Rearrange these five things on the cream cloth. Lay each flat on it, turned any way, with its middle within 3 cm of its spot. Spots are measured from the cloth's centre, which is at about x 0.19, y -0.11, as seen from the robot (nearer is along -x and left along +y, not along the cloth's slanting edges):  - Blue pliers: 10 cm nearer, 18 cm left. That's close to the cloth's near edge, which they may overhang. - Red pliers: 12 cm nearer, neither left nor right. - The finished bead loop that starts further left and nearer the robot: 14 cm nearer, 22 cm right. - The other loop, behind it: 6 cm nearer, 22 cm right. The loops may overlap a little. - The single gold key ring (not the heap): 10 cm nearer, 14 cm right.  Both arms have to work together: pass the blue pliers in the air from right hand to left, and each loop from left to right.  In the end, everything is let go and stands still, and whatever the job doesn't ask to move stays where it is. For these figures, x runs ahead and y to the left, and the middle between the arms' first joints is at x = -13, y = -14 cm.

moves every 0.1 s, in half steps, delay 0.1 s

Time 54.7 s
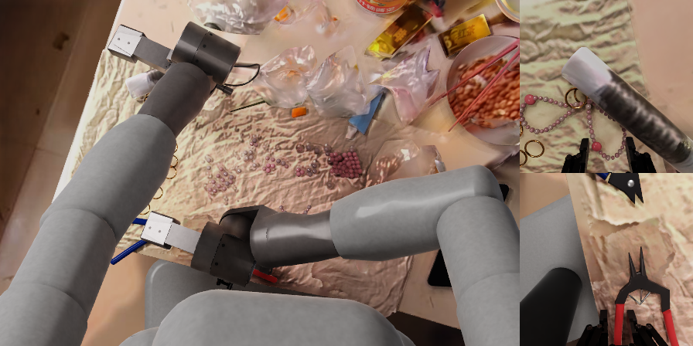C579 R493819271501600500539499592022e560712278 L473818342484598507542500591045e455712277

L500500500500500500507
hold
hold
hold
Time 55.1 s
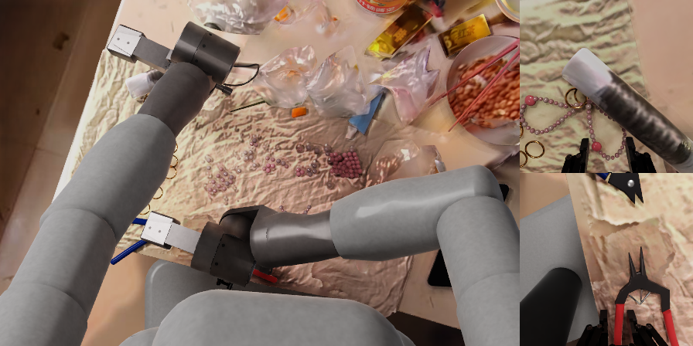C579 R493819271501600500539499592022e560712278 L473818342484598507542500591045e455712277

hold
L502498498
L504496496
L505490492
L507486489
L513478485
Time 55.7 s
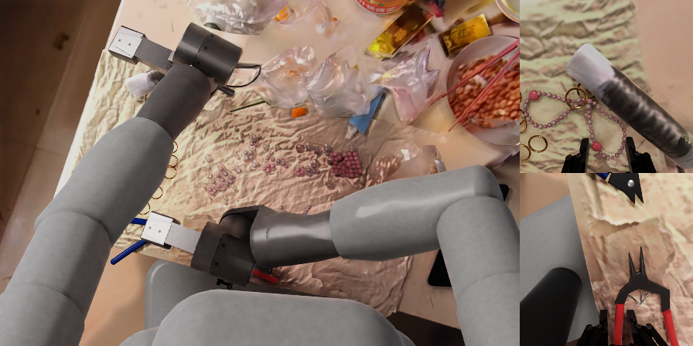C579 R493819271501600500539499592022e560712278 L473817341484598507542500591045e453713276

L517470483
L515474485
L511480489e474498504
L506490494e482492507
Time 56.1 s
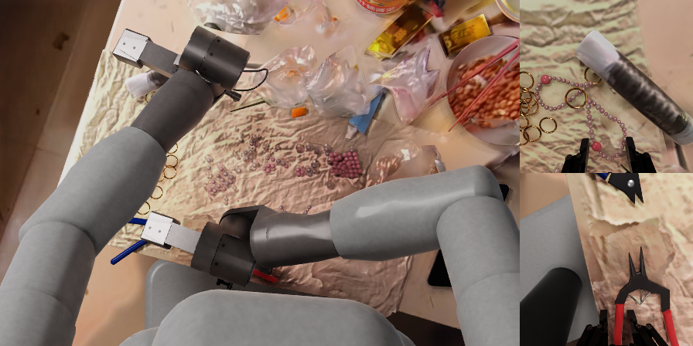C579 R493819271501600500539499592022e560712278 L477812337485599507542500591045e448716273

L494492506
L498494504
L498496502
hold
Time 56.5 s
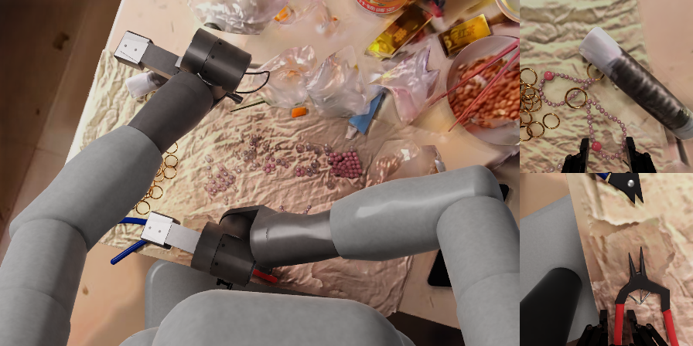C579 R493819271501600500539499592022e560712278 L477811337484598507542500591045e445716274

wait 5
R500490502 L502500500500506500500
R500480502 L504500498500512500500
R507468510500496506500 L506498494500524500500
R515460517501494512500 L505498490502534502500
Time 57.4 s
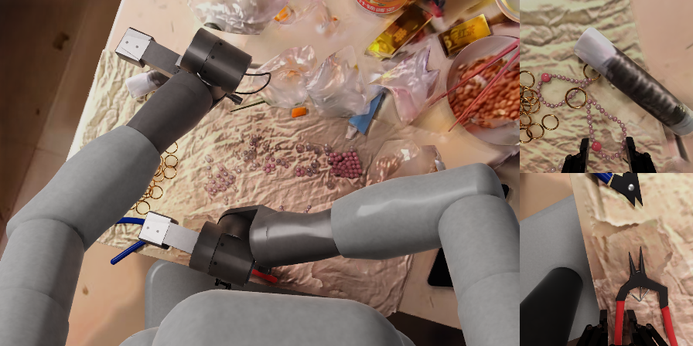C579 R492816270500600500538500592022e562711279 L477810337485599509548500588045e444716274

R529464534504490522520 L507502485502538502500
R537474543504486530520 L509502485500540500500e466494503
R550480548504486532512 L509500487500540500500e464490507
R552482550504486532500 L502496494504542502500
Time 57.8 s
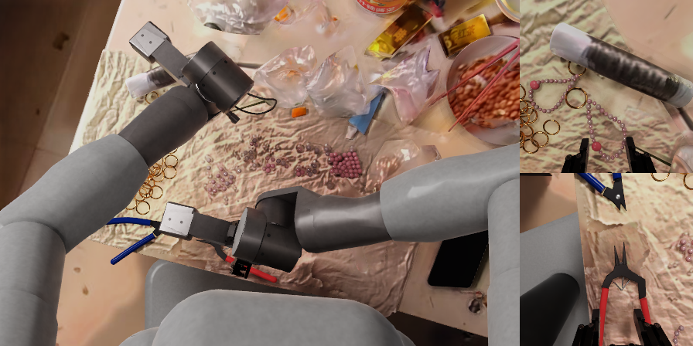C579 R497809277477597501528506596041e578701284 L479810334488598513573499569045e437716273

R552482550504484532500 L507496491504540502500
R552484552504484532500 L507498487502540502500
R554484552504486532500 L511500487500540500500
R556486552504486530500 L507498489502540500500
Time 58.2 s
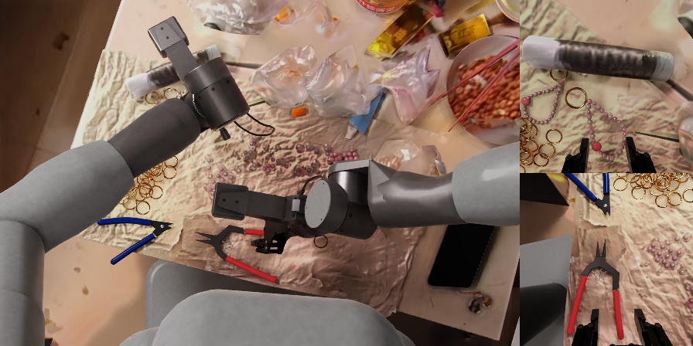C579 R503805285455589499515509599041e593692284 L480809333492598518588499548045e432715273

R554486552504486530500e560486467 L507496491502540500500
R552486552506486532500e551498464 L507498489502540500500
R552488550504488532500 L507496491502540502500
R552490548504488532500 L507498487502540502500
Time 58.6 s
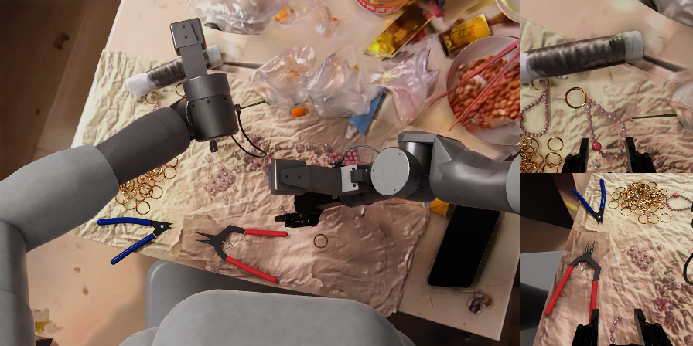C579 R512800294434575494500507600041e603689279 L482809331497598521598498520045e427713273

R548490551504488532500 L509496489502540500500
R550492546504488528500 L507498487502540500500
R537496539503490520500 L507496491502538500500
R522500530501494514500 L507498489500538502500
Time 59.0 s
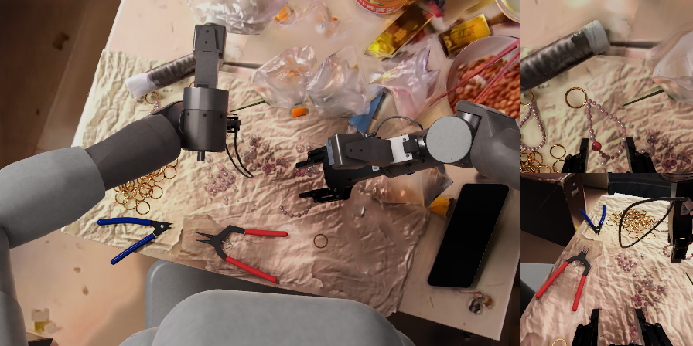C579 R520797303420559488488503599041e604692277 L484808328504597522600498491045e423710274

R505502518501498508500 L507496489502540502500
R501504510 L507496489502540500500
R496502506 L505498488500540500500
R495500508 L505498490502540500500
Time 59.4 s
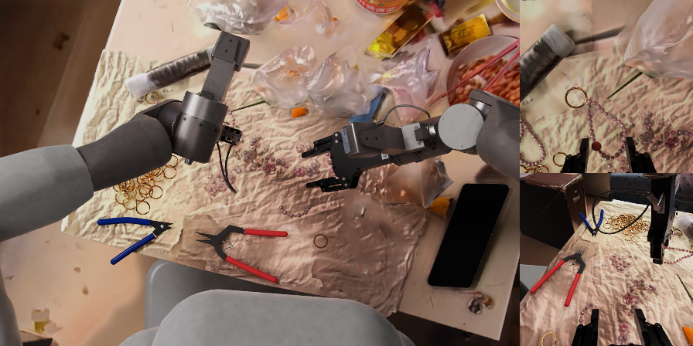C579 R522797307417555487486502599041e601695277 L486808326510597521593499462045e419707276

R494502506 L507496489502540500500
R494502506 L505496488500538500500
R496502506 L505496490500538500500
R496500506 L503498490500540500500
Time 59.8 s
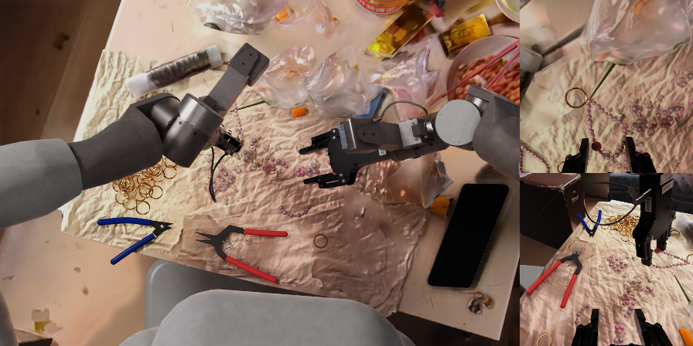C579 R521797308417555487486502599041e600696278 L488807324517597518578498437045e417702278

R496502506 L505498490500540500500
R495502508 L503496490500538500500e495480510
R494502506 L505496490500538500500e497482510
R494502506 L505498488500538498500
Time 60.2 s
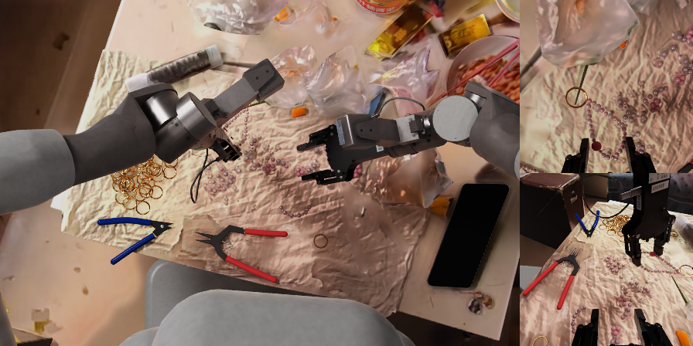C579 R520797310417555487486502599041e598696278 L489807321522597513556498417045e416697281

R496502506 L505498490502540498500
R496502506 L505498492502540500500
R496502506 L507496491500538500500
R494502506 L507496491500538500500
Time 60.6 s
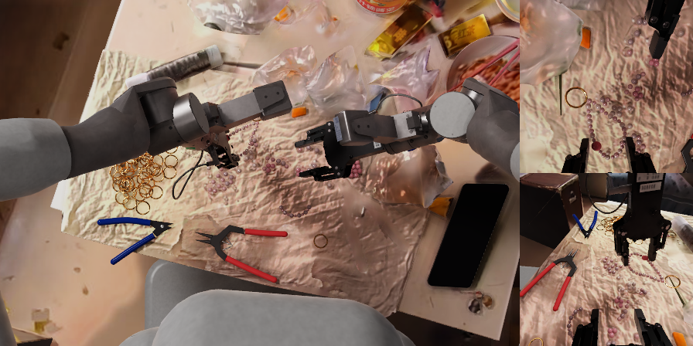C579 R519797311417555487486502599042e597697279 L491806318527596505527497404045e418691285

R494502506 L505498492502540500500
R496502506 L507498491502540500500
R496502506 L507498491502538500500
R497502508 L507496491502538498500
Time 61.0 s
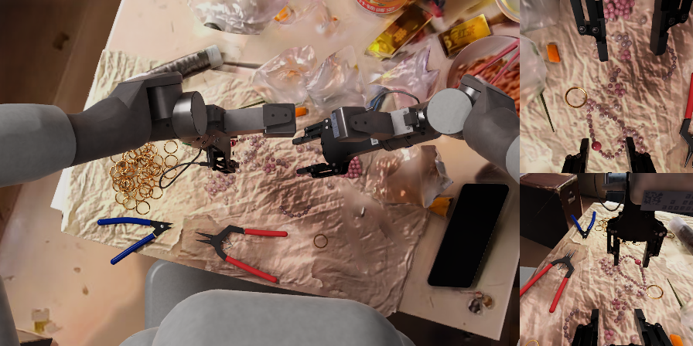C579 R518797312417555487486502599042e596698279 L493806316528596498501498400045e421687288

R495502508 L505498492500540498500
R496502506 L506498494500540500500
R496502504e496510494 L506498494502538500500e517498507
R496502506e496512494 L507498491502536500500e512502503
